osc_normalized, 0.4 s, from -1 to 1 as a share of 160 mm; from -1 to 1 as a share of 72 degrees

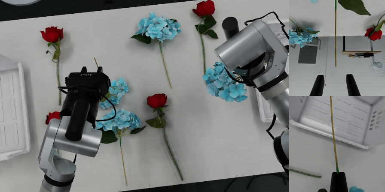R 392 -371 193, -7 -43 -90, -94 -28 21, 1. L 438 121 245, 80 -13 -59, 12 99 -6, 40. Camera 231 -16 962, 16 -2 -99, -11 -99 0

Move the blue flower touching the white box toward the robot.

[-0.237, 0.082, -0.006, -0.007, -0.086, -0.396, 1.00, 0.000, 0.000, 0.000, 0.000, 0.000, 0.000, 0.11]
